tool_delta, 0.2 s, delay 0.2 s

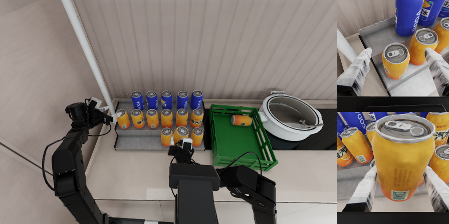R 49 632 387, -3 17 99, 98 22 0, 66. L -289 576 524, 49 32 81, 86 0 -51, 81. Camera 843, 0 75 67, 100 1 0

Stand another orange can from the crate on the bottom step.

R433403513506504480459 L500500500500500500501
